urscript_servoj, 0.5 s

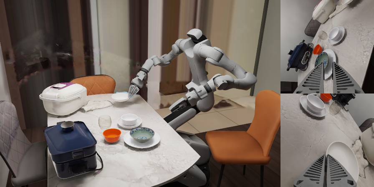R joints -85 -59 -5 -150 0 -59 33, 471 -165 82, 63 32 -70, 76 -41 50, 3. L joints 127 18 -58 -144 4 -2 -55, 364 377 176, 80 -27 -54, -60 -41 -69, 26. Camera 1067 1677 817, -33 -88 -34, -94 35 0
servoj([-1.4918, -1.0249, -0.0797, -2.6227, -0.0036, -1.0335, 0.5695]) # right
rq_move(248) # right
servoj([2.2216, 0.3224, -1.0075, -2.5142, 0.0643, -0.0267, -0.9600]) # left
rq_move(199) # left

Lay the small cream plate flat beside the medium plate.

servoj([-1.0971, -1.0056, -0.4730, -2.2810, -0.0711, -0.5535, 0.7477]) # right
rq_move(255) # right
rq_move(195) # left
